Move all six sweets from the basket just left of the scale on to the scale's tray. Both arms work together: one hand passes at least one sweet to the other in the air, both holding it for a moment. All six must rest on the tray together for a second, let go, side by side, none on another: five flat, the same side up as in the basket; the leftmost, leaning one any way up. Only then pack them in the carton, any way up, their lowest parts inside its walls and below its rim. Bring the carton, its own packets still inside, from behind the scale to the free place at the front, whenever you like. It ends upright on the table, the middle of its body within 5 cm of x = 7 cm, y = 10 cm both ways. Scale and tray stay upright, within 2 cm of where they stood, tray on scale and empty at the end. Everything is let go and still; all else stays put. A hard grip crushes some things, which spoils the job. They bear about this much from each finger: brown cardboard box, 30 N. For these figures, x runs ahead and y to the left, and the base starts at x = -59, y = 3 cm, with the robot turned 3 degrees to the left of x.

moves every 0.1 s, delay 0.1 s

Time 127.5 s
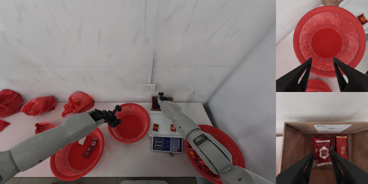C549 R551716399504588548600500492047e577637272 L461686343535587535571500429061e376605245 E500549

hold
hold
R499491497500501500500
R498481495
R496472491500502501500
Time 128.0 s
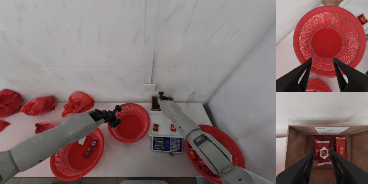C549 R551713400505587550600499492047e577637272 L461686343535587535571500429061e376605245 E500549

R499470487
R497478476499503500500
R494483469499503500500
R490494463e507517469
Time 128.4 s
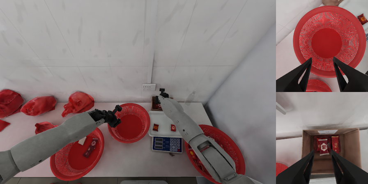C549 R551699395508586550599498487047e579641265 L461686343535587535571500429061e376605245 E500549

R488502460499501501500e508516468
R489505459499502501500
R494506459499503500500
R492505460
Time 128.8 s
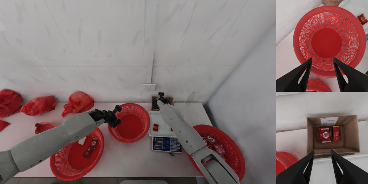C549 R546697381509586550599499485047e580647253 L461686343535587535571500429061e376605245 E500549

R489505460499502501500
R490505460
R490504460499503501500
R489504460499503501500e485511461
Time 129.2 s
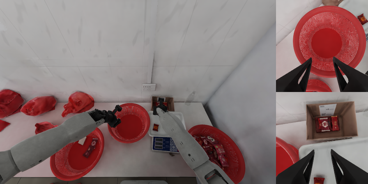C549 R543697366511586549598498482047e579651240 L461686343535587535571500429061e376605245 E500549

R488504460e479511458
R486505458499502501500
R487505459
R490506472
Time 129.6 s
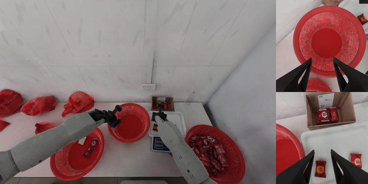C549 R539697352512586550598499478047e573655226 L461686343535587535571500429061e376605245 E500549

R494504478499501501500e480503475
R497501481e479502476
R495501480499502501500
R488505479
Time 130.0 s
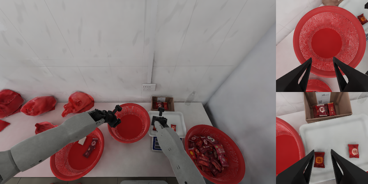C549 R539696345514586550597499476047e566656216 L461686343535587535571500429061e376605245 E500549

R494504487
R499505491e488500489
R500506492500501500500e487500489
R496507490
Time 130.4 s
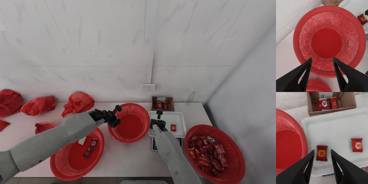C549 R537698341513586549597499476047e563656211 L461686343535587535571500429061e376605245 E500549

R494508489
R497507491
R499506492499501500500e490500491
R499504494e488500492
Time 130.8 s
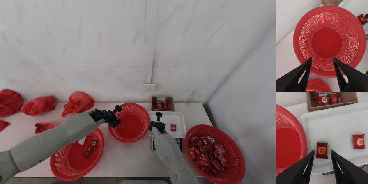C549 R536700338513587548597499476047e561655208 L461686343535587535571500429061e376605245 E500549

R496503495
R498502498
R500502499
R500502498
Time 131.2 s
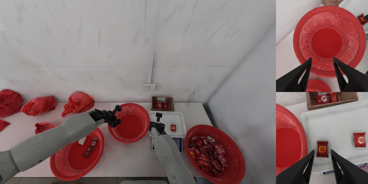C549 R535700337513587548597500475047e559655207 L461686343535587535571500429061e376605245 E500549

R501502499
R500502499
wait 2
R501507500501501500500
R500512501501502500500
R501509501
R500509500
R500508501e493500499
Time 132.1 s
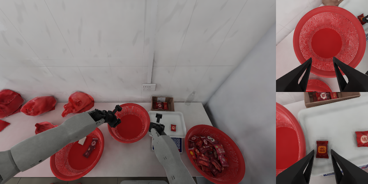C549 R535703336513587548597500474047e558655207 L461686343535587535571500429061e376605245 E500549

R500508501e493500499
R499509498
R498508499
R499508500
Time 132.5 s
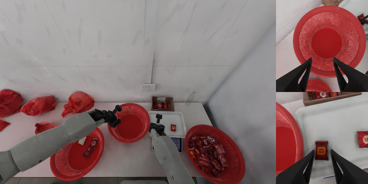C549 R535706337513587548597500474047e557655206 L461686343535587535571500429061e376605245 E500549

R499508500
R500505501
R500503501
R500502502500500500474
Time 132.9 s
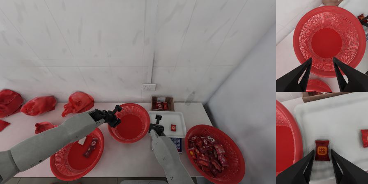C549 R535708336513587548597500474047e557655206 L461686343535587535571500429061e376605245 E500549

R499502501500500500474
R499501501500500500487
R499501501500501500495
R500501501500501500495
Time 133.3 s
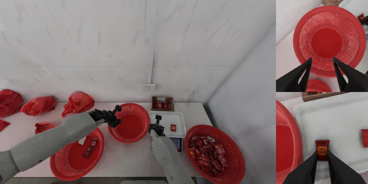C549 R535708336513587548597500474027e557655206 L461686343535587535571500429061e376605245 E500549

R500502500500500500495
R500502500500500500505
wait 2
R500502499
R500502499
hold
R501492502
R502482504
R505476513
R506473524501499501500
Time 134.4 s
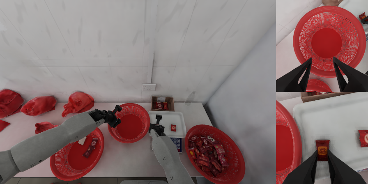C549 R536707336514587547597498474027e557655206 L461686343535587535571500429061e376605245 E500549

R509481533502497500500
R511488538502497500500
R513495538501497500500
R517497536500498499500
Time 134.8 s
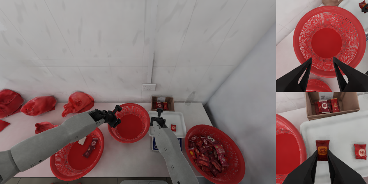C549 R538700348512587548597499477027e558655217 L461686343535587535571500429061e376605245 E500549

R515496537501497500500
R513495537501497500500
R515495537501497500500
R515495537501497500500
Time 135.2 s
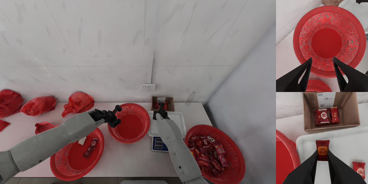C549 R544701361510587548598499481027e563654229 L461686343535587535571500429061e376605245 E500549

R516496537501497500500
R516495537501497499500
R515495537
R514495537501497500500e524488537
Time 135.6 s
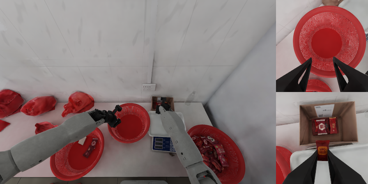C549 R550701374509587548599499484027e569651242 L461686343535587535571500429061e376605245 E500549

R513495537501496500500e527486538
R519494539501497499500
R523494540502499498500
R516495539502498500500
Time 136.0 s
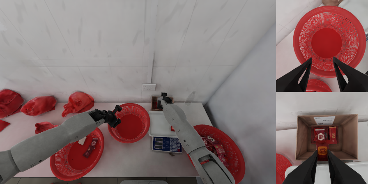C549 R554702387505588548599500490027e576646256 L461686343535587535571500429061e376605245 E500549

R511505530501498500500e516482532
R510514523e514484526
R509509514501499499500
R508508508
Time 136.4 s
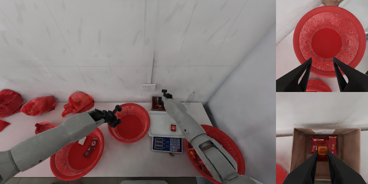C549 R557705398504587548600500492027e580640267 L461686343535587535571500429061e376605245 E500549

R503512503
R500515501
R498511501
R497508501
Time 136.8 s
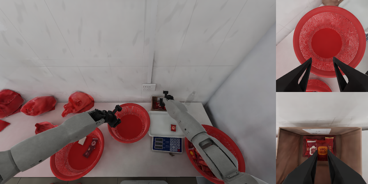C549 R561711398505587548600499492027e581639269 L461686343535587535571500429061e376605245 E500549

R496504503e505497506
R496503504e506496506
R499502505
R504503504
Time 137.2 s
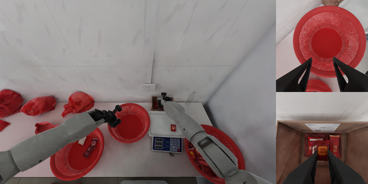C549 R557715397504588548600499493027e581638270 L461686343535587535571500429061e376605245 E500549

R502504503
R500501502501500500520
R499498503501500500520
R498497503501500500512
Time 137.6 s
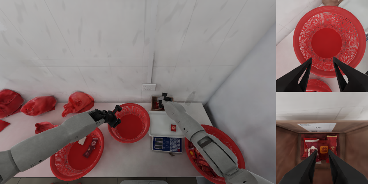C549 R560717398505588548600499492039e581637271 L461686343535587535571500429061e376605245 E500549

R498497502
R498496503
R499497502
R499498502
R498499501
R499499501
hold
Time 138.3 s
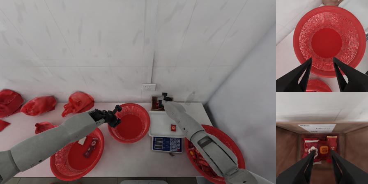C549 R560717398505587549600499492046e581637271 L461686343535587535571500429061e376605245 E500549

hold
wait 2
R500492498
R501482495
R500474491500501501500
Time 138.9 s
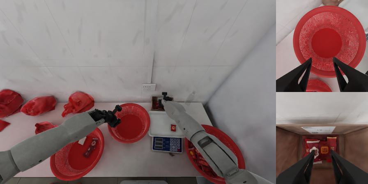C549 R559713399506587550600498492046e582638270 L461686343535587535571500429061e376605245 E500549

R505471488500503501500
R505479476499503501500
R503485469e519512473
R503494463498501501500e521512470
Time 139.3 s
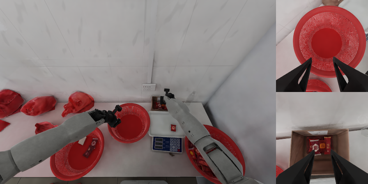C549 R560699395507586551599499488046e585641263 L461686343535587535571500429061e376605245 E500549

R509500462498502500500
R510504460
R505507459499502500500
R506508459
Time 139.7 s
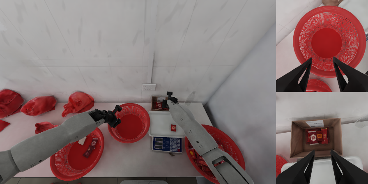C549 R563696381509586550599499485046e592646251 L461686343535587535571500429061e376605245 E500549

R504508459499502501500e517508465
R506506459e518506466
R511504462499502500500
R509505461499502500500
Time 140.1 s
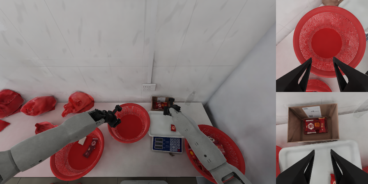C549 R563697368509587549599500484046e596648240 L461686343535587535571500429061e376605245 E500549

R505506459499502501500
R505506459
R504507461499502501500
R505505475
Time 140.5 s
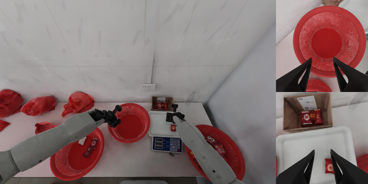C549 R566697352510586549598500480046e600650225 L461686343535587535571500429061e376605245 E500549

R504504479
R503504478
R504501480500501500500
R504504482
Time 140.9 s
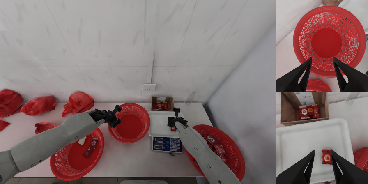C549 R568697344511586549598500479046e602650217 L461686343535587535571500429061e376605245 E500549

R501506487
R501506491499501501500
R501507492
R501507492
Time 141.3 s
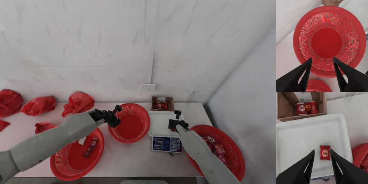C549 R568698340511587549598500478046e603650213 L461686343535587535571500429061e376605245 E500549

R501508491
R502508492
R501507492
R501506494e495502493
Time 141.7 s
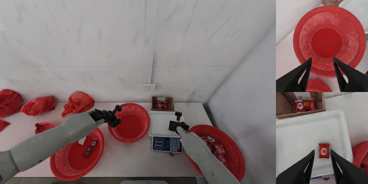C549 R569700338511587548597500477046e603650211 L461686343535587535571500429061e376605245 E500549

R500504496e494503495
R499504497
R498503498
R498503498
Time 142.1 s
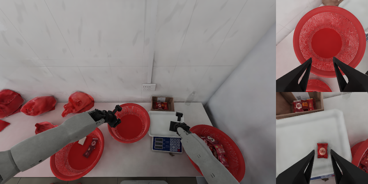C549 R570700337512586549597500476046e603650210 L461686343535587535571500429061e376605245 E500549

R499503498
R499503498
R499502498
R499502499
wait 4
R500505499
R499510498500499499500
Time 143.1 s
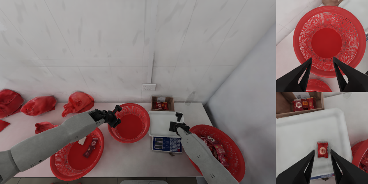C549 R570700337511587549597500477046e603650210 L461686343535587535571500429061e376605245 E500549

R500513498
R502513498
R504509500e495503498
R504507501e494503498
